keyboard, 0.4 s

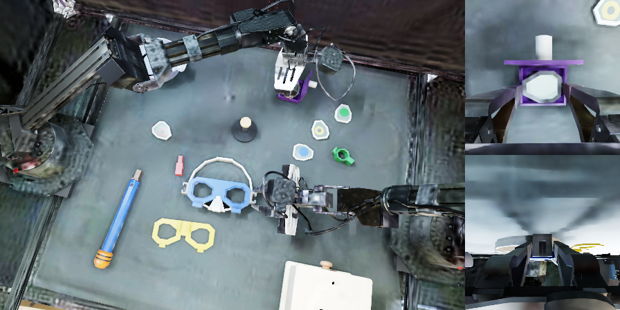R 63 706 89, -81 58 11, -13 0 -99, 28. L 160 699 383, 26 96 -9, -29 -1 -96, 49. Camera 727, 1 96 27, 100 -1 0

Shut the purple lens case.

R> d9 r5 s1 z18 L> a2 r9 w1 z12
